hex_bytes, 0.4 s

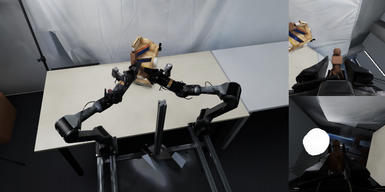R 6 742 764, -89 -34 30, -23 91 34, 36. L -34 724 788, 52 -17 84, 22 -92 -33, 44. Camera 1146, 0 78 63, 100 0 0

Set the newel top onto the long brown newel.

800800800800800800C367FD7FF80580C802802DF3
